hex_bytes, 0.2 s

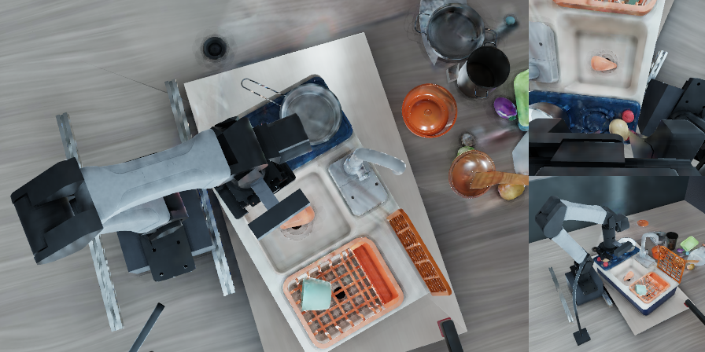R -50 1383 223, 6 100 -4, -82 3 -57, 57. Camera 1525, 0 99 14, 100 0 0

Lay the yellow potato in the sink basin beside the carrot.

8038038068008008004CE
